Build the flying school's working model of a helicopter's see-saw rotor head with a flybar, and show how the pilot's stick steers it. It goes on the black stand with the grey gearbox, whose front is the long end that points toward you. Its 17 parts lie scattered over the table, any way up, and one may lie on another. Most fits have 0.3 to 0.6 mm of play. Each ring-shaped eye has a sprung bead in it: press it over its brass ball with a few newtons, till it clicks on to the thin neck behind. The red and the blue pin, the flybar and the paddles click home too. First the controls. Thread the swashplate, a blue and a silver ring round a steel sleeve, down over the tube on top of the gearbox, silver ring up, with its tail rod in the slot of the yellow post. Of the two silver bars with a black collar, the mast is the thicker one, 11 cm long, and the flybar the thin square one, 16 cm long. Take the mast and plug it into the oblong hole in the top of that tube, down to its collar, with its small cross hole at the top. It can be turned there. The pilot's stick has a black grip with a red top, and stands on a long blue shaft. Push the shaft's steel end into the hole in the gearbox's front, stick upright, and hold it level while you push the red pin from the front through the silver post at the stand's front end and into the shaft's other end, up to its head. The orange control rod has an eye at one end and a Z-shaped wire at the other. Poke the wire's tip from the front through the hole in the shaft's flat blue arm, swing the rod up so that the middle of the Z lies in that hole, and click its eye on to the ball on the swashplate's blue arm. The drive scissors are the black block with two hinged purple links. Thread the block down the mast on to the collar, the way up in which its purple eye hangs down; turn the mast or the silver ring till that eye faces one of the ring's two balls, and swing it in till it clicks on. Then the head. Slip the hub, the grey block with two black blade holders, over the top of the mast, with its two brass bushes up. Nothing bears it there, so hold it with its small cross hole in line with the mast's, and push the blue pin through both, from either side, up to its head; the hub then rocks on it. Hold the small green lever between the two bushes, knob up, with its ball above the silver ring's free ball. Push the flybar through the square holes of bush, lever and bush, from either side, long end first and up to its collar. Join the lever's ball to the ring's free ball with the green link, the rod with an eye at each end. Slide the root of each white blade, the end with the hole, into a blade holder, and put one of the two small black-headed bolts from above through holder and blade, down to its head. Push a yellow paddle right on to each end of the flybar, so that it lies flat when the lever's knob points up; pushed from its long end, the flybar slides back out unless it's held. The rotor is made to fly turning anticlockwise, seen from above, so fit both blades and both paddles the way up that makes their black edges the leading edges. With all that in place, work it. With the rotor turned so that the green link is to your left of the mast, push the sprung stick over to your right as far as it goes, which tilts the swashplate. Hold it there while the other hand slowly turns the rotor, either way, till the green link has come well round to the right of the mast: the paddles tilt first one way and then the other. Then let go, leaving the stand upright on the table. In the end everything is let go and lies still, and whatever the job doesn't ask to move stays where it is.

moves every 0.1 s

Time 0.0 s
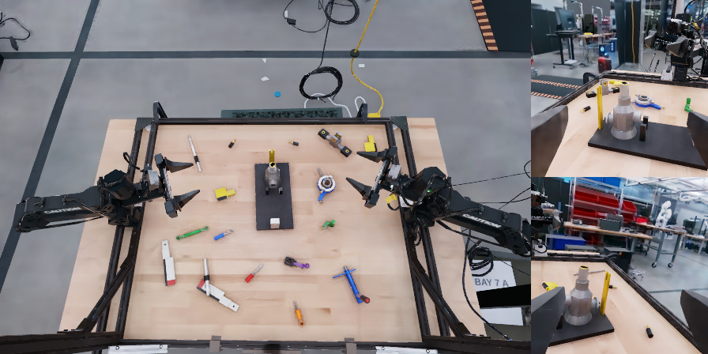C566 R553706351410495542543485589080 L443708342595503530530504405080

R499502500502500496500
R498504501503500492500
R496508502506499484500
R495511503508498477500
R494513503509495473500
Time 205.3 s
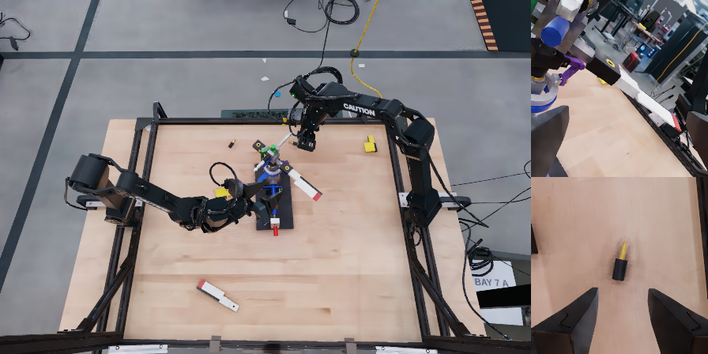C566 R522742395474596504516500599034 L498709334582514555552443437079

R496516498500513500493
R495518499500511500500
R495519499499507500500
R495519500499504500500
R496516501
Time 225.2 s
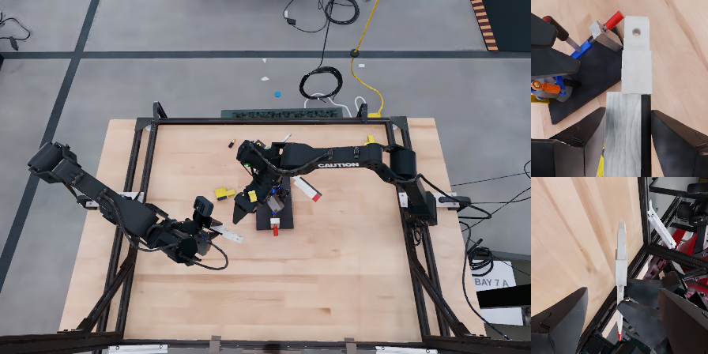C566 R472712312445553436480417448048 L460718308562573527465557426029

hold
hold
hold
R497503496500500500480
R493506492500500500480
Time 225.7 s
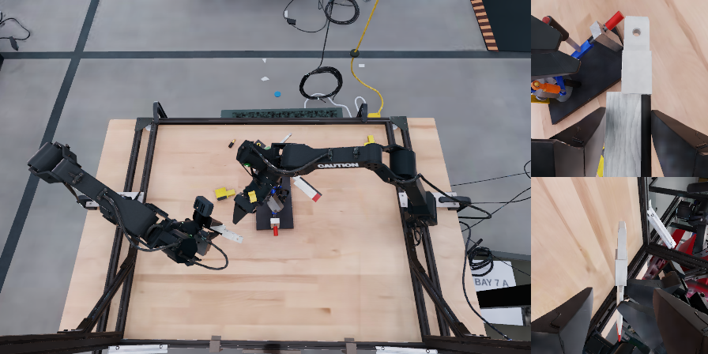C566 R472712311445553436480417448041 L460718308562573527465557426029

R490510488500500500485
R490510489
R491509491
R492507493
R496504496
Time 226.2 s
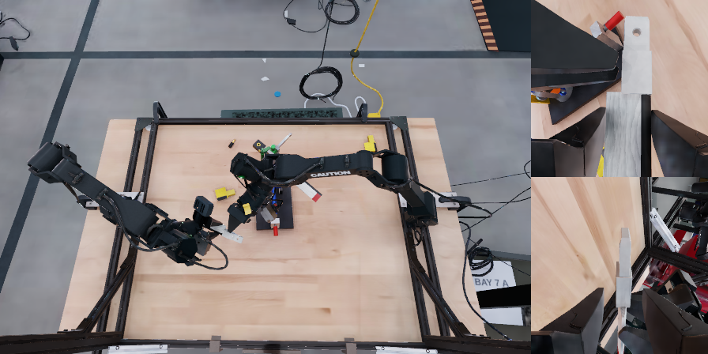C566 R468717306445553436480417448027 L460718308562573527465557426029

R496502496
R496504496
R496504496
R497503497
R496502497
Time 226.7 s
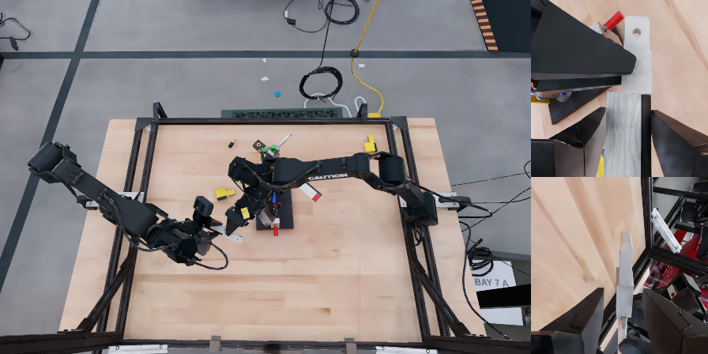C566 R466719304445553436480417448027 L460718308562573527465557426029

R497501498
R498501497
R498503498
R498502498
R499502499500500500473
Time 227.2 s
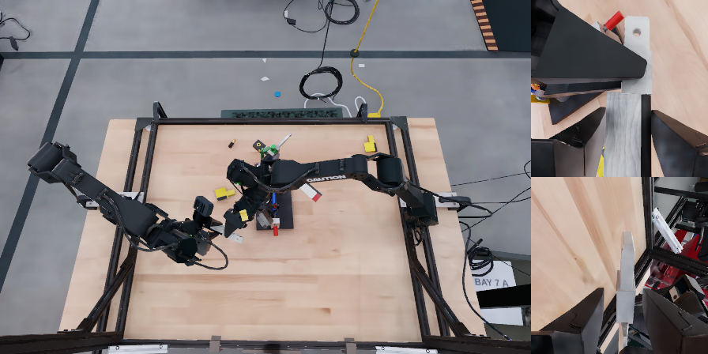C566 R465719303445554436480417448020 L460718308562573527465557426029

R499500499500500500473
R500500500500500500485
R500499500500500501490
R499500500500500501490
R500500499500500500490
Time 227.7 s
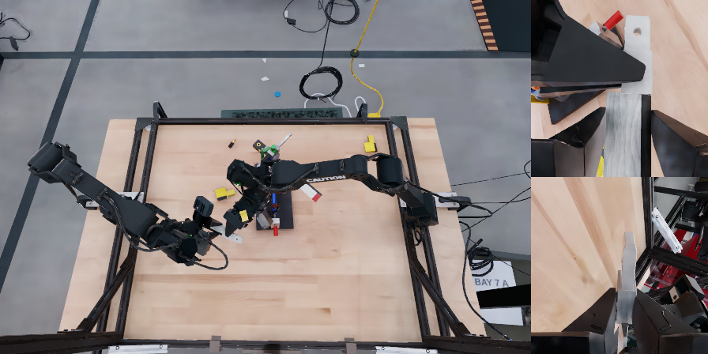C566 R465720303444553436480417448010 L460718308562574527465557426029

hold
hold
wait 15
L500501500500499500518
L500501500500500500518
L500500500501500500515
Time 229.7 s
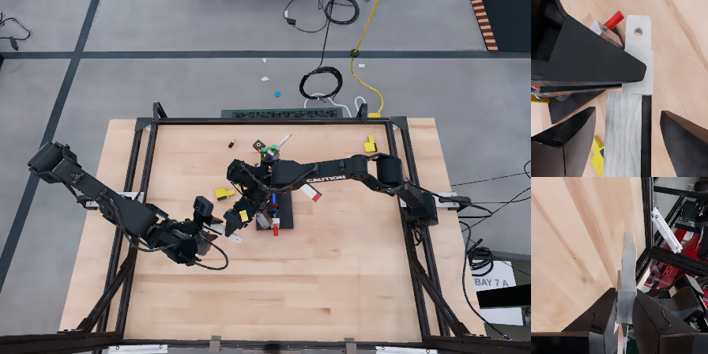C566 R465719303444553436480417448011 L460718308562573527465557425044

hold
hold
hold
hold
L493492497
L486483494
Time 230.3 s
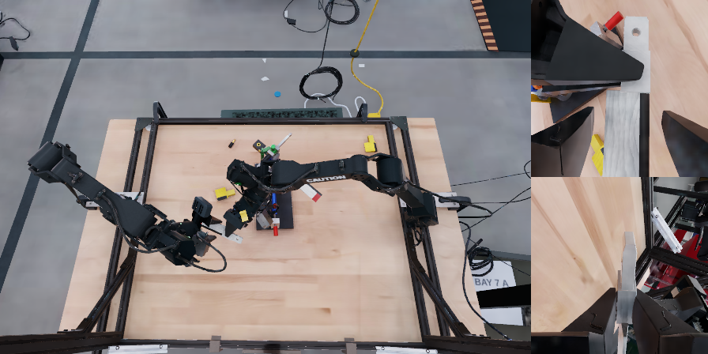C566 R465719303444553436480417448011 L459718307562573527465557426045

L483479492
L483480493
L489488496
L496496498
hold
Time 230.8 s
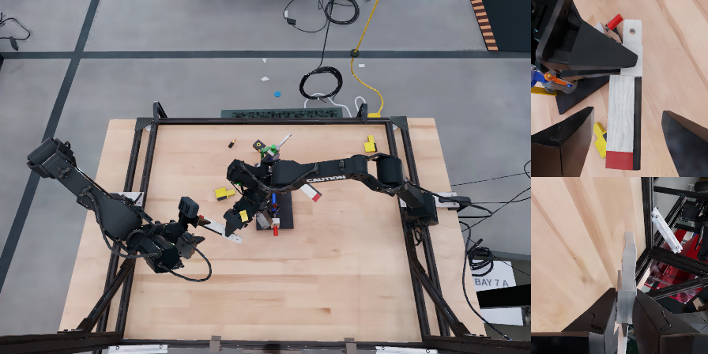C566 R465719303444553436480417448011 L453710305562573528465557426045

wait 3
R504501493498498498490
R508501485496496495490
R515501472493492491490
R519503464491490488490
R520500466490491488490 L505500507496497501506
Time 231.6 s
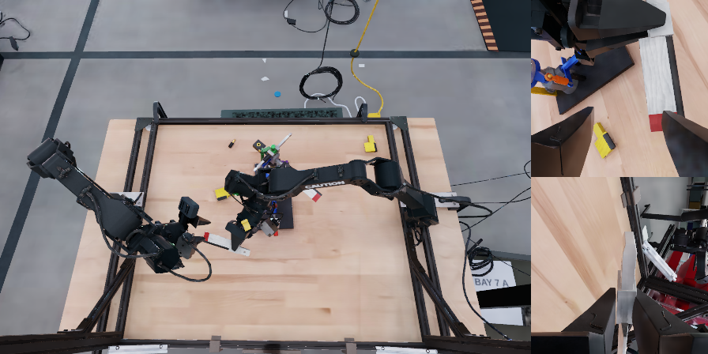C566 R472720292459553426474415454011 L453710305562573528466557425046

R518498472491493488490 L509500512493495502506
R517491484491499487490 L518499526488490503509
R517486491492503486490 L523499535484488503506
R519478495491507482490 L525496544482486501509
R522473497490509479490 L524494545482487499506
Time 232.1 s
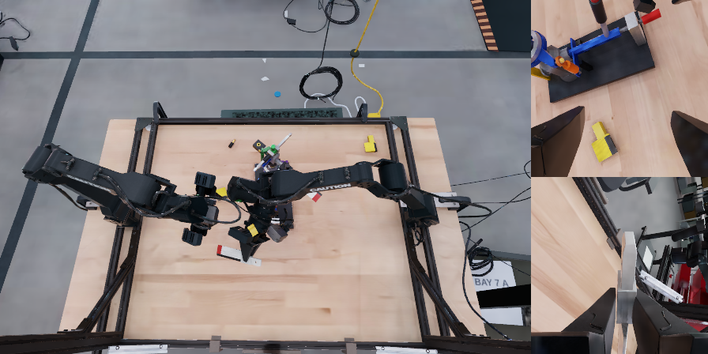C566 R479715285469550419455417466011 L462710319555581521478538410057

R525471497489510477490 L521491549484488497509
R526471497489510477490 L518490550485489495506
R522476498491508480490 L514487551487490493509
R518481499493507484490 L510485551488490492506
R509484503496505492490 L505483552490491491509
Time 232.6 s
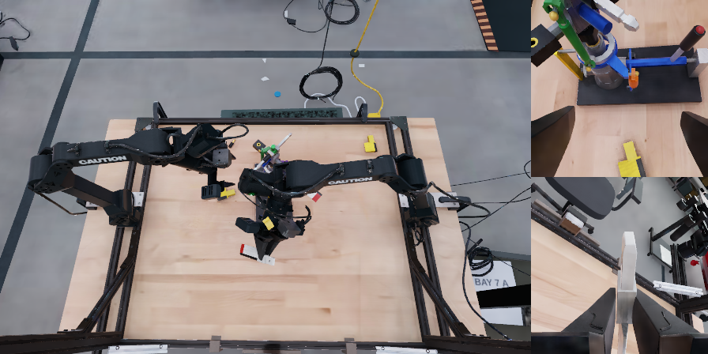C566 R490702284473547416424436488011 L470704345559580512500515401071

R503485506498503498490 L502484551492492491506
R495481513500503507490 L499485545494493492506
R490475519502503513490 L498486539495495492500
R486466526504504519490 L497490526497497494500
R485460531506504523490 L498494516498498496500
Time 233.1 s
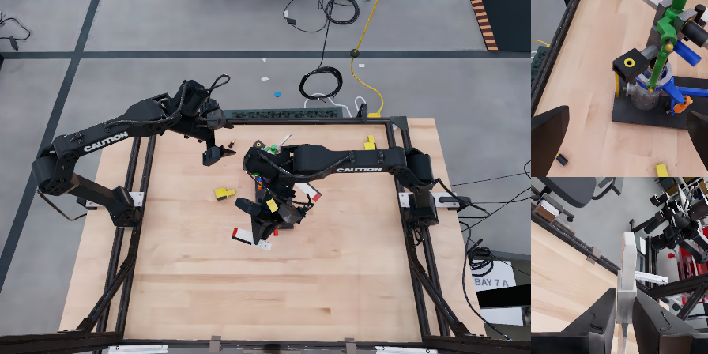C566 R486689293460543419435424492011 L470697366569572511513504401079

R486456535507505524490 L499498505
R488454535508505525490 L499499502
R492454534509506524490
R494456533509506522490
R496462529508505519490
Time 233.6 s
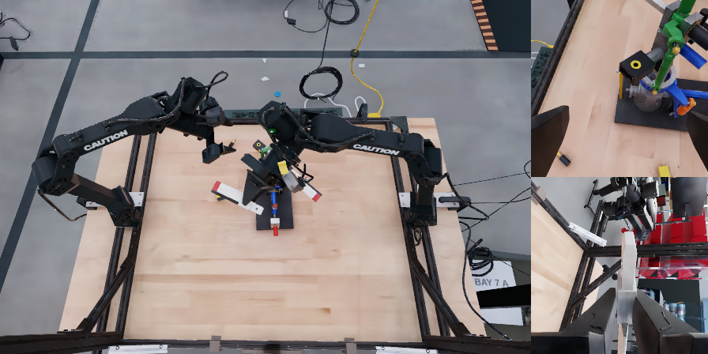C566 R481669308440534428466407485011 L470696368569571512513503401079

R497469526507504516490
R494479525508505514490
R491486527508506513490
R485490534511507515490
R482492540514508517490
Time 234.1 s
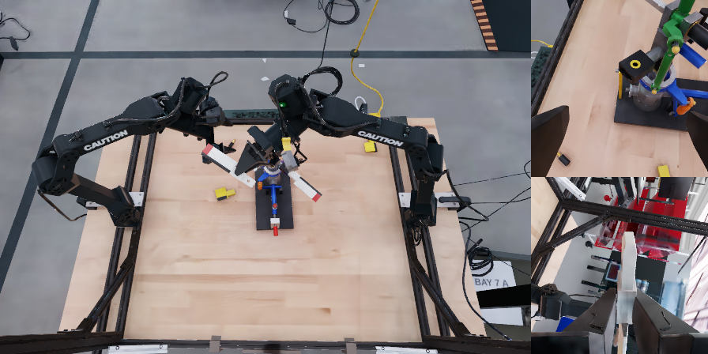C566 R477658322426526438489404474011 L470696367569571512513503401079

R480492549517510519490
R481491552518512519490
R485490551517512518490
R488490550515511516490
R492493546507510511490
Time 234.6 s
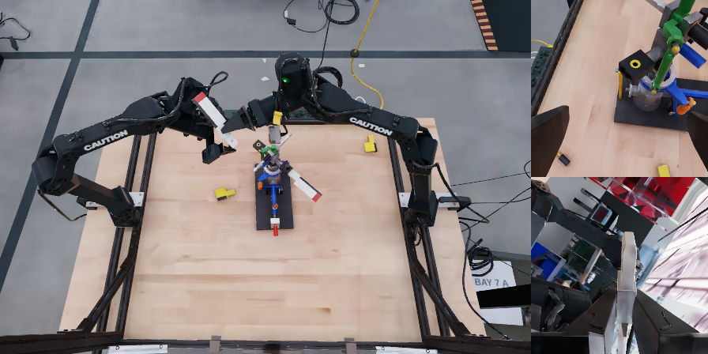C566 R468654349409513461511416446011 L470696367569571512513503401079

R496493543499510508490
R502495547487511505490
R504498553479511503490
R510497552475509504490
R514495553473508505490
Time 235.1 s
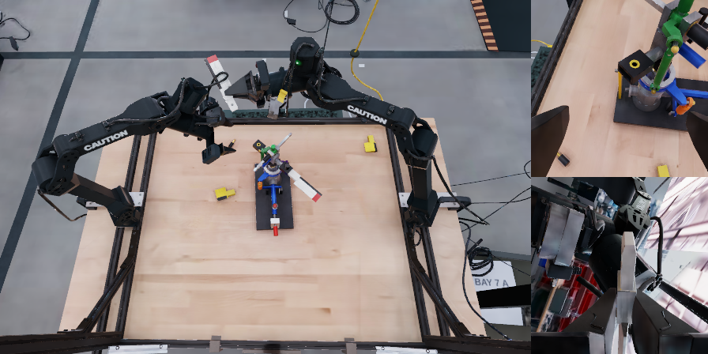C566 R469652371403499475510407465010 L470696367569571511513503401079

R516497550474507505490
R518496545476506505490
R515500534482503504490
R512500526487502504490
R505506517493501503490
